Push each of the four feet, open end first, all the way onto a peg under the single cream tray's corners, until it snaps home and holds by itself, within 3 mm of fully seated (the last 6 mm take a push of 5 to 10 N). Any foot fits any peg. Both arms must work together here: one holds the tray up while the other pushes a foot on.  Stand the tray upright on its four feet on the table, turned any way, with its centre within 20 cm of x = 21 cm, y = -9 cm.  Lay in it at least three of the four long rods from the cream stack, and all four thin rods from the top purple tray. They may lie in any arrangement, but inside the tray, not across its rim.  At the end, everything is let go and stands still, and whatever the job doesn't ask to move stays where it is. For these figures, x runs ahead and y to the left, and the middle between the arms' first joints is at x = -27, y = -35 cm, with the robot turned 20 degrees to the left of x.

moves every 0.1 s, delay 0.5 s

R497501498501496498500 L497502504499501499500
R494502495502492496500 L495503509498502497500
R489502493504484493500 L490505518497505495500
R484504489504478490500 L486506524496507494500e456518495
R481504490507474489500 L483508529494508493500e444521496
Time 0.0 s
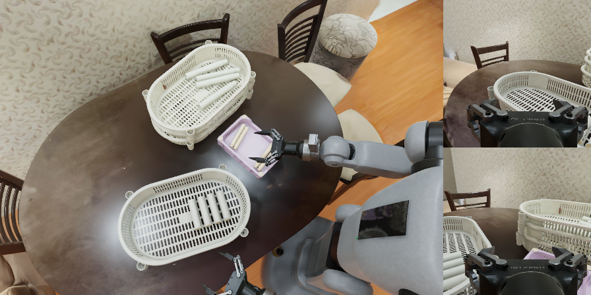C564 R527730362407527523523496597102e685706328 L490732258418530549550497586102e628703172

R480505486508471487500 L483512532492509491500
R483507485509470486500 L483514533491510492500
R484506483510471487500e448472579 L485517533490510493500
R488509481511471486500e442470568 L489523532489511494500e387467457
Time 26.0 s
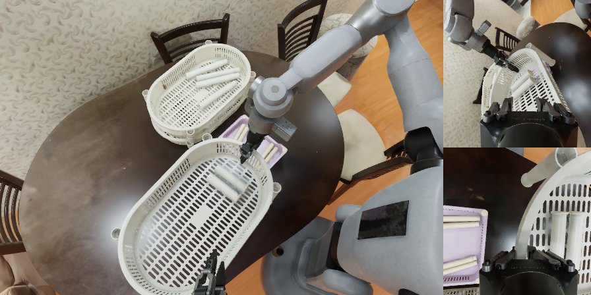C564 R522714338482596481445474421011e607619402 L502673263515562577529572436043e553640138

R518523511500491500490 L513546467482515516500
R516521509499493500490 L511541469483515514500
R511513505499495500490 L507529477487511509500
R508509503 L506520484491508505500
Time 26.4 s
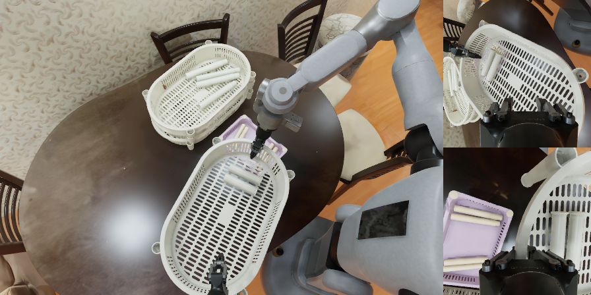C564 R532727348484597480462476411011e617627405 L504692255504586551498551414043e549630140

R503504500 L502510491495504503500
R503502499 L504504498
R502500497 L502502499
R502500497e498496499 L501502499
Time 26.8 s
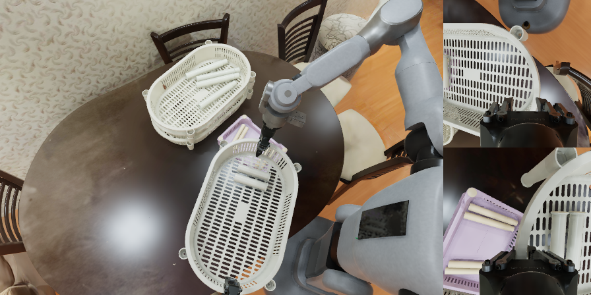C564 R537735353486597479473476407011e623631407 L507708243493595530472527408043e551635138

R502500497
R501500497
R501500497
R501499497
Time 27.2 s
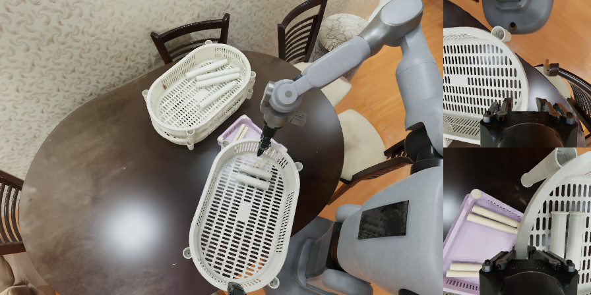C564 R537736354486597479473476407011e624632407 L507710240491596527468522408043e551636138

R501499497
R501500497
R501500497
R501500497
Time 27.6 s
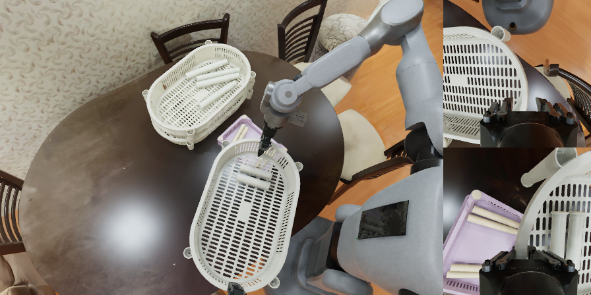C564 R538736353486597479473476407011e624631407 L508711240492596526468522408043e549632140

R501500497
R501500497 L500508503499500496500
R501500497 L499517506498500493500
R501500498 L496530505495500490494
L497539508494500487494
Re496491499 L497540506495500491491
Re496490499 L498538506498500496494
L502531505499500498494
L502523505
L500510504500500500468
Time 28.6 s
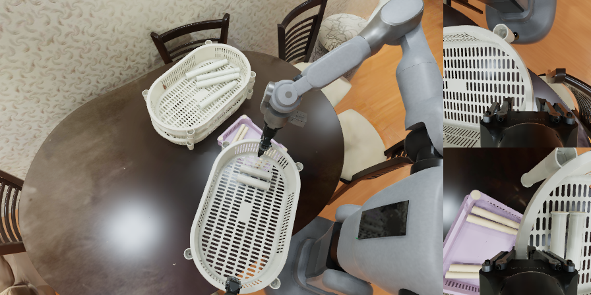C564 R538736353486597479473476407011e623630407 L508722244506597522470523407039e540620148

L499502501500500500470
Re496491498 L498499501500500501482
Re495489498 L498499500500500501490
L498499500500500500490
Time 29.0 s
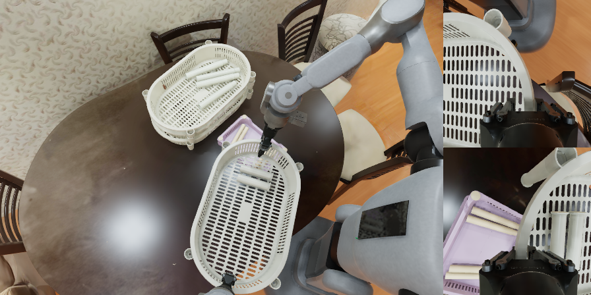C564 R538736353486597479473476407011e623628406 L509735247510597520471522407031e530615157

L498500500500500500490
R500499500500499500523
R500499500500499500523
R503490503501500503521e510492499
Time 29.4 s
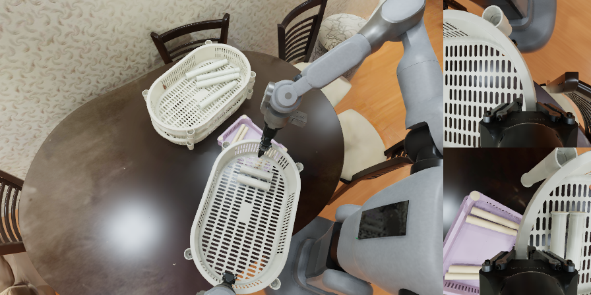C564 R538736353486597478473475407011e622627406 L509735247509598520471522407012e529616158

R505480506503500505508e524493500 L500499502e499493504
R510464510504501509507 L500499502e498492505
R513452512505501513505
R510455505501508509506
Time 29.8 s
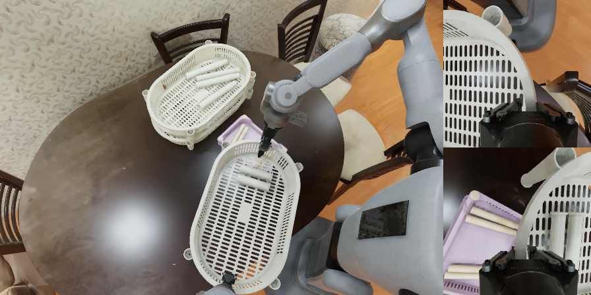C564 R538735352486596478474475407028e624625406 L508736246509598520471521407012e529615158

R506463497497515504500 L500499502
R489469499493520497500 L499488506500497500490
R476472500489523491500 L499477509500495500490
R457466512488525489500 L498464516501492502490
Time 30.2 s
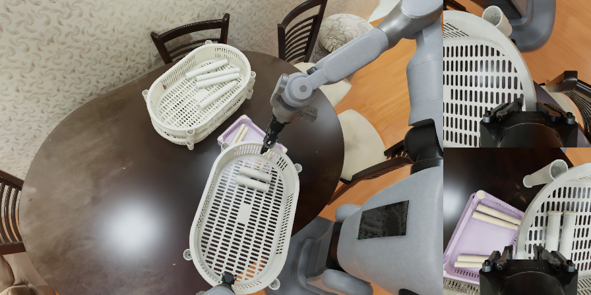C564 R541722357474595483475477406038e635625405 L509736246509598520471522407012e528614159

R447460515488525490500 L499456520501489502490
R438459518489524493500 L499451524500488502490
R436461516489523494500e452485493 L499451525500487502490
R435466513489524495500e452493492 L498452527500486502490
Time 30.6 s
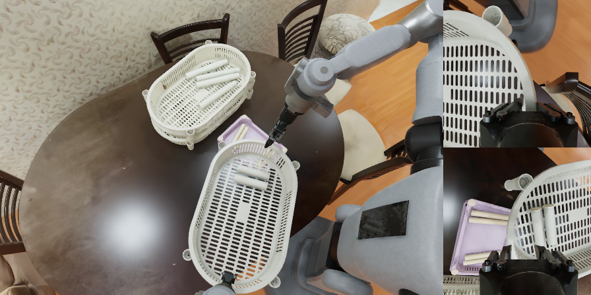C564 R539708353473594479449468420042e640623404 L508731248509598520476521405012e529611160

R432469507488523497500 L497454528500485502490e501481514
R432473503488523496500 L496457531500483503490e498481518
R431477500488524495500 L496459535501481503490
R434482498487525493500 L496464536500480503490
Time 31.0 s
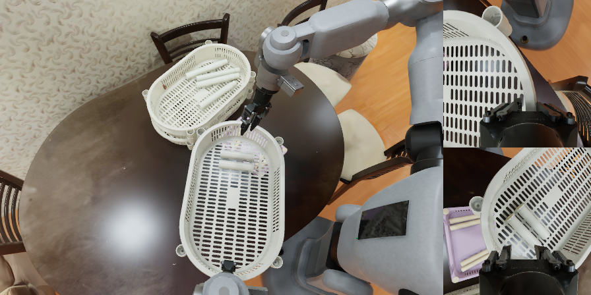C564 R516692357477592469421463450042e620611401 L509713257504598521495521402012e531603163

R437486498486526492500 L495469537500478503490
R444490505487526492500 L495477535500479503490
R451492511487526491500e461515482 L495483534501481503490e493486534
R458493519487527491500e467516484 L496489530500484502490e493490532
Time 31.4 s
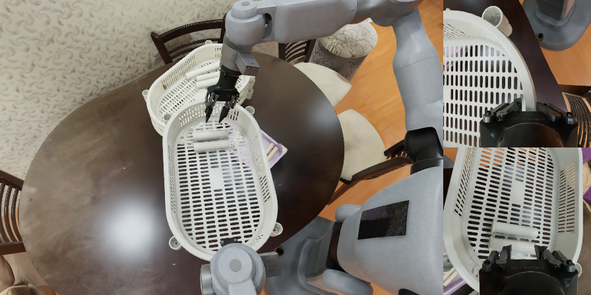C564 R488679356470587461408462487042e600608396 L509696269497598520520521404012e531593171

R461493523487527491500 L497493528500485502490
R469494524490526491500 L496495523501488502490
R474495522491525492500 L496496519501491502490
R483497516493518494500 L497497512501494501490e511483520
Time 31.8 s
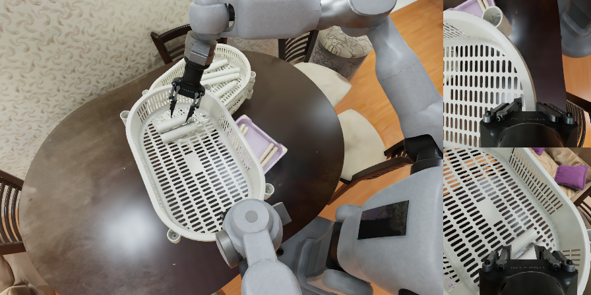C564 R465673356464583457408476529042e582610387 L508686283488598517549521415012e530583185

R490500512496512496500 L498497509501497501490e516480518
R496501505498506497500 L494497503
R499502501 L496498502
R501503500 L497498501
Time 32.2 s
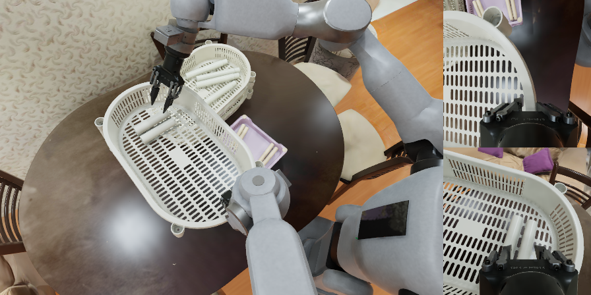C564 R452670364458581458424495565042e572614381 L507685292483598514564522426012e529579196

R502503501 L498498501
R502503501 L498498501
R501503501 L498498501
R501503501 L498498501
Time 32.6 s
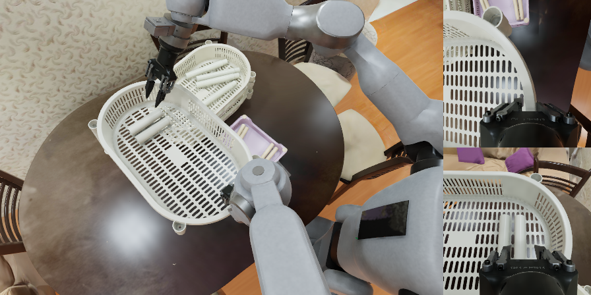C564 R449669367457581460431499573042e569615379 L507685294483597514565522428012e532575201

R502503501 L498498501
R502503500 L498499501
R502503500 L498499501
R501503501
R501503501
R501503501
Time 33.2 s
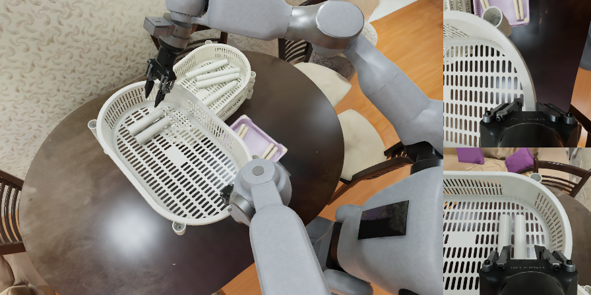C564 R449669367457581460432500573042e568615379 L507685294482597514565523428012e532575201

R502503501
R502503501
R502503501
R502503500
R497512496499501499500
R491520492499502499500
R486530485499502499492
R484533482499502499492
R487530485499501498494
R489524488
R493512495500500500465
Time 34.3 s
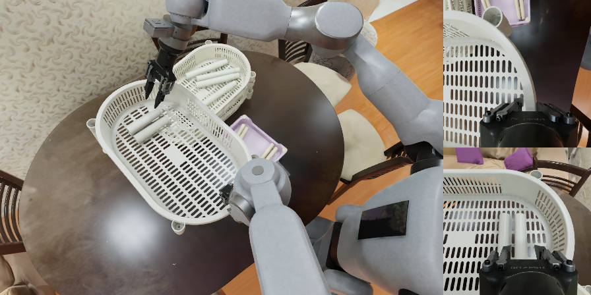C564 R447673366456581460433500574042e567617378 L507685294482597515565523428012e532575201

R498504499500500500465
R500500501500500500475
R500500500500500500475
R500500500500500500475
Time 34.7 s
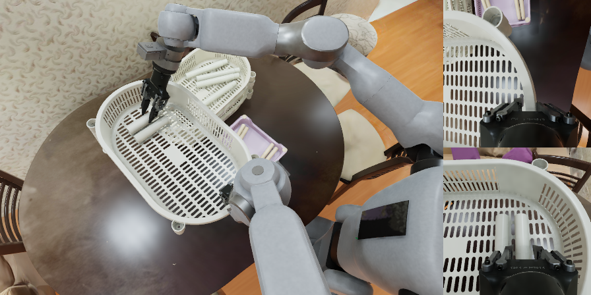C564 R441684360457581460434502575034e563622375 L507685294482597515565523428012e532575201

hold
R505491502498499502490
R510483504497498504490
R519467510495496507490 Le513487509
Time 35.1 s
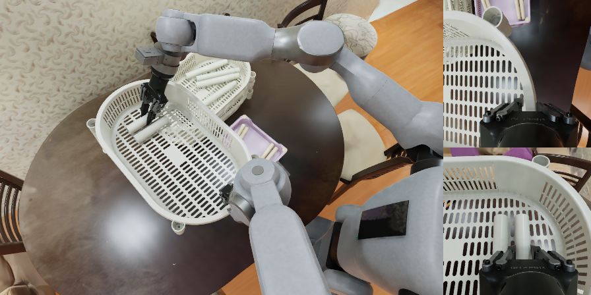C564 R441685359457581461434502575026e563623375 L507685294482597514565523428012e532575201

R526457510494494509490 Le517483511
R530450512493494510490 L498499499
R532449511493494510490
R540456511490496511490 Le511490509
R547463511488498513490 L500500501e514488511
R557491513484504512490 L492499504500498500490
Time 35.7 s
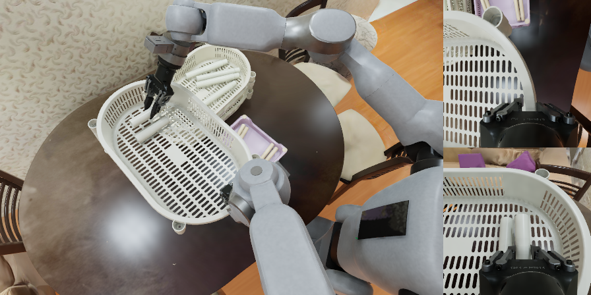C564 R448674363452574454430500572026e572620383 L507685294482597515565523428012e535572203

R562511510479507512490 L487500508502497499490
R565533508479509509490 L482500514503496498490
R561540507480512507490 L479500517504495497490
R549550494488513504490e573533499 L475500519504494497490
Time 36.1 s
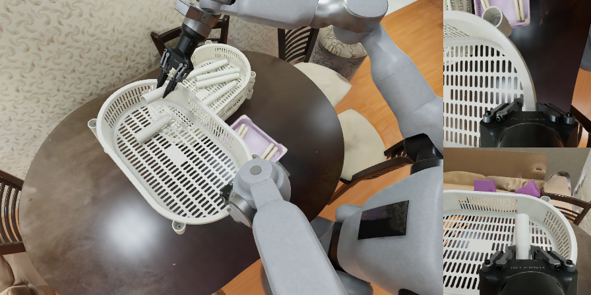C564 R463655368443558442427498568026e595621396 L507685294482597515565523428012e538570205

R538561487495514499490e558523494 L473500520504493496490e488508515
R525563472503512496490 L473500521504493496490
R515565469509512493490 L472500520505494497490
R508560457508510497490 L475500519505494498490
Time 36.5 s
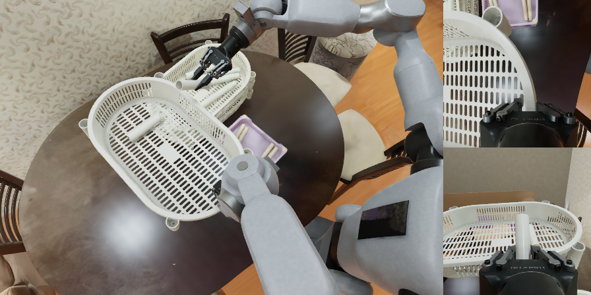C564 R486662374426529439439508579026e628634406 L501685299484597517569524432012e536570209

R505557452506508501490 L477500517504494498490
R499549441502504506490 L480500516503495498490
R491539434499502512490 L483499514503496498490
R487530430495499516490e450541500 L488499512502498498490
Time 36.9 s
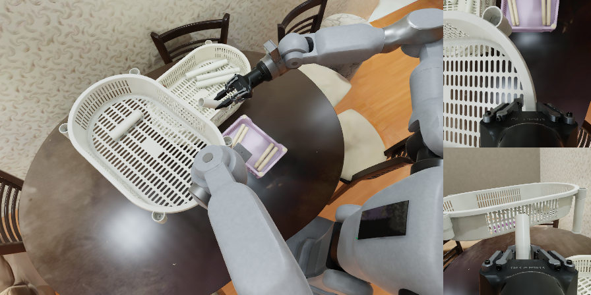C564 R495688370415534459459506591026e645642406 L490685307488597522576524440012e531574214

R485524429493497517490e447553493 L491499510502498498490
R484519433492498518490 L495499507e495506501
R485516432491498519490 L499499503
R481511436493501515490
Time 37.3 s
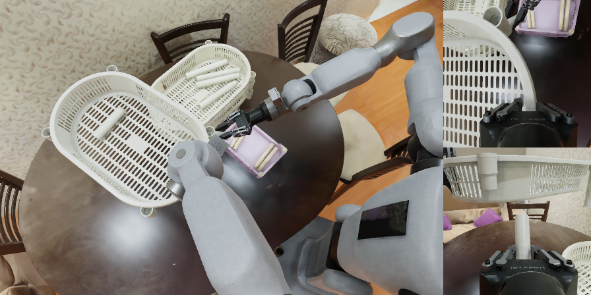C564 R493705350408525471469496595026e636649405 L482686313489596526581524447012e526578218

R477507440495505511490e462565460
R470491446498509508490e468557457
R465488456499513502490
R462476464501514499490
